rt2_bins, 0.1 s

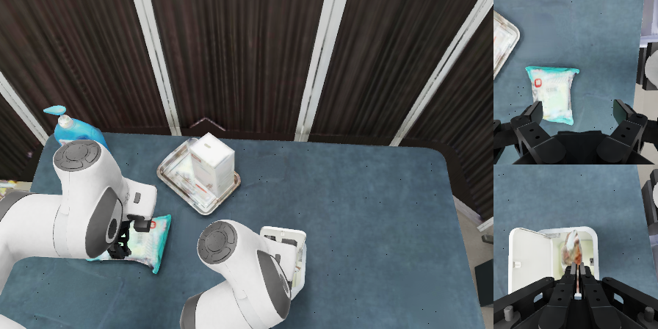R 278 -72 265, 13 -34 -93, -98 11 -18, 3. L 325 258 312, -3 0 -100, -100 -1 3, 85. Camera 57 -13 1129, 49 2 -87, 6 -100 1

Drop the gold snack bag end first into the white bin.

0 130 128 120 128 128 128 254 128 128 128 128 128 128 0
